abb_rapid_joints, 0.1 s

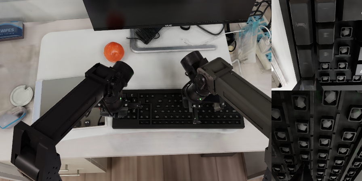R joints 28 106 82 -57 -11 120, 317 -91 25, 0 24 -97, -100 2 0, 0. L joints -29 104 83 -70 0 -29, 282 138 31, -9 2 -100, -2 -100 -1, 16. Camera 5 7 867, 40 7 -91, 0 -100 -8
T_ROB_R: MoveAbsJ [27.7,106.3,82.3,-57.1,-11.2,119.9], vmax, fine, tool0;
T_ROB_R: g_MoveTo 0.0;
T_ROB_L: MoveAbsJ [-29.5,103.9,82.5,-70.2,-0.2,-28.9], vmax, fine, tool0;
T_ROB_L: g_MoveTo 15.8;

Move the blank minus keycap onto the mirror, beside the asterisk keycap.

T_ROB_R: MoveAbsJ [27.8,107.5,82.0,-56.2,-11.9,119.5], vmax, fine, tool0;
T_ROB_L: MoveAbsJ [-29.4,103.6,85.2,-73.1,-0.3,-28.8], vmax, fine, tool0;
T_ROB_L: g_MoveTo 0.0;
